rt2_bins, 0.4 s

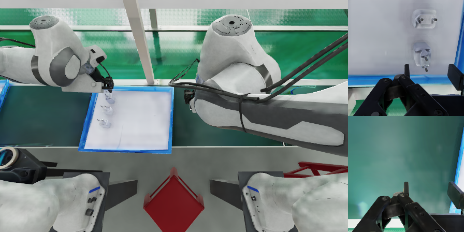R 322 -105 180, 0 0 -100, 2 100 0, 61. L 435 328 107, 1 0 -100, 4 100 0, 61. Camera 71 3 713, 36 -1 -93, 0 -100 0

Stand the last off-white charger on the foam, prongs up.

0 128 128 128 128 128 128 79 129 182 176 128 128 128 81
